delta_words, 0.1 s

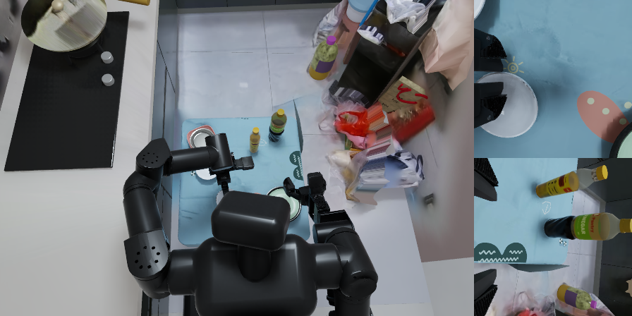R 244 1229 407, -16 59 79, 98 1 20, 82. L -57 1331 374, 4 98 -19, 20 -19 -96, 13. Camera 1380, 0 93 36, 100 0 0

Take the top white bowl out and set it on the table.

L left 1 down 2 tipaway 0 open 2
